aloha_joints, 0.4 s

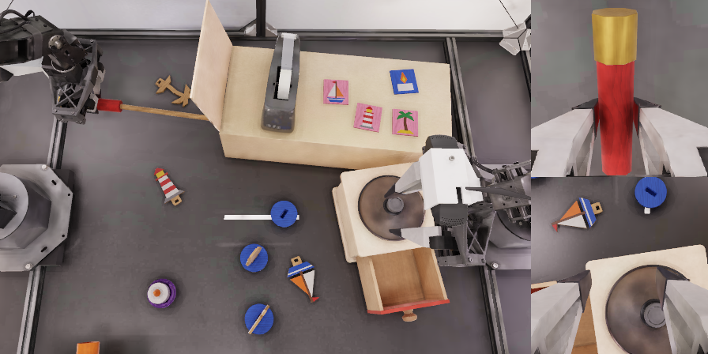R joints 16 -36 40 -12 54 20, -40 -191 252, 0 57 -82, 100 1 1, 44. L joints 56 -9 44 3 56 -121, 214 327 80, 0 4 -100, 100 -10 -1, 22. Camera -161 4 795, 30 -1 -95, 0 -100 1
[0.972, -0.151, 0.777, 0.057, 0.977, -2.105, 0.36, 0.274, -0.635, 0.696, -0.213, 0.944, 0.348, 0.73]

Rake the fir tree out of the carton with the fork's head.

[0.932, -0.105, 0.782, 0.048, 0.929, -2.131, 0.00, 0.274, -0.635, 0.696, -0.213, 0.944, 0.348, 0.73]
